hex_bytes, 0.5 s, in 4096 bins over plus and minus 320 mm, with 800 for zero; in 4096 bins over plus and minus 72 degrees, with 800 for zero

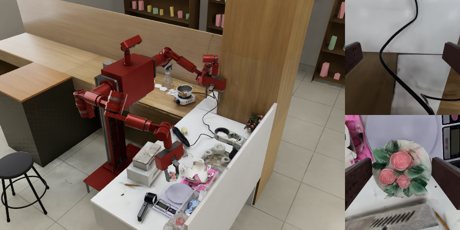R 1 1173 1152, 12 99 -10, -68 1 -73, 67. L 284 1133 1869, -1 100 -2, -84 0 54, 94. Camera 1299, 0 56 83, 100 0 0

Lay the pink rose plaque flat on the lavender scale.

8AD81E9127F780481C6DE800800800800800800009
